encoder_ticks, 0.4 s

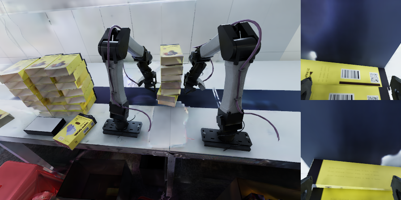R joints 19 106 68 -44 -20 109, 318 -75 61, 1 37 -93, -100 -1 -1, 90. L joints -10 104 65 -44 21 -107, 324 125 63, 5 -37 -93, 100 9 1, 90. Camera -393 -17 572, 74 19 -65, 18 -98 -8
2261,3260,2824,1548,1817,3293,90,1931,3231,2789,1545,2284,835,90

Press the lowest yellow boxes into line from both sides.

2263,3282,2796,1610,1798,3322,90,1924,3282,2792,1573,2312,888,90
